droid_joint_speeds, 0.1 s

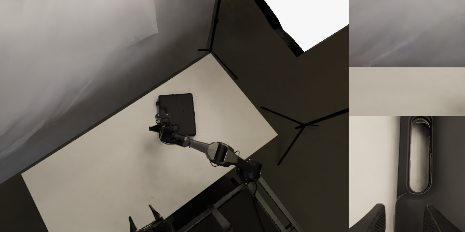R joints 33 137 -121 -22 63 73, 493 -57 117, 44 -11 -89, -50 -85 -14, 27. L joints -7 -1 -1 -1 10 -3, 180 280 235, 99 -12 -3, -12 -99 4, 100. Camera 245 38 1342, 20 -14 -97, -58 -81 0

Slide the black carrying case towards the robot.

[0.00, -0.03, 0.02, 0.04, -0.01, -0.02, 0.74, 0.00, 0.00, 0.00, 0.00, 0.00, 0.00, 0.00]
